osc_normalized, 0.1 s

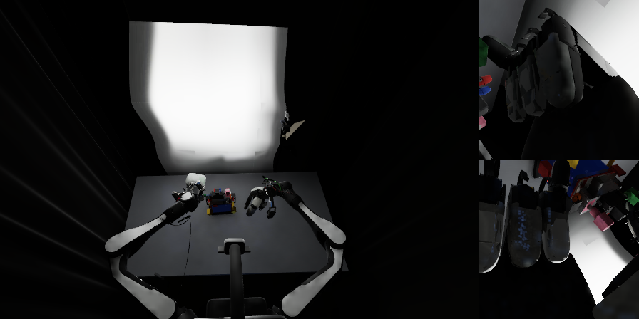R 426 -87 178, -47 81 -35, -68 -8 73, 90, tips 24 135 75, 29 18 84, 25 75 10, 40 75 -2, 55 74 -17. L 518 161 183, 3 -50 -87, 100 7 -1, 18, tips 35 -95 68, 35 -49 70, 16 -73 11, 30 -72 -4, 44 -72 -18. Camera -43 -9 1192, 62 -3 -79, -2 -100 3

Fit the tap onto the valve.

[0.000, 0.000, 0.000, 0.000, 0.000, 0.000, -1.00, 0.000, 0.000, 0.000, 0.000, 0.000, 0.000, 0.000, 0.000, 0.000, 0.000, 0.000, 0.000, 0.000, 0.000, 0.000, 0.003, -0.018, 0.000, 0.000, 0.000, 0.000, 1.00, 0.000, 0.000, 0.000, 0.000, 0.000, 0.000, 0.000, 0.000, 0.000, 0.000, 0.000, 0.000, 0.000, 0.000, 0.000]
